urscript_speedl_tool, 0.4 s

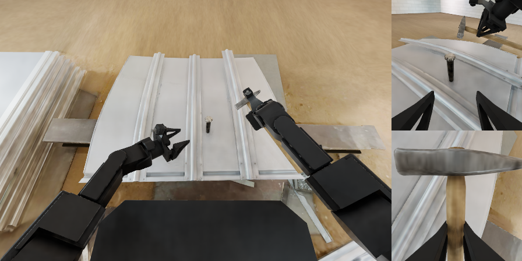R 246 554 392, 16 82 55, 80 -43 41, 18. L -46 559 300, 80 22 55, 58 -6 -81, 57. Base. Camera 808, 0 86 50, 100 -1 0

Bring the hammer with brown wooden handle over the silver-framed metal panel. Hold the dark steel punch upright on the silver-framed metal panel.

speedl(in_tool([-0.046, 0.022, 0.039, 0.22, -0.33, 0.43]), a=5) # right
rq_move(255) # right
speedl(in_tool([0.011, 0.000, -0.041, 0.01, -0.01, 0.02]), a=5) # left
rq_move(108) # left
set_base([0.000, 0.000, 0.000])
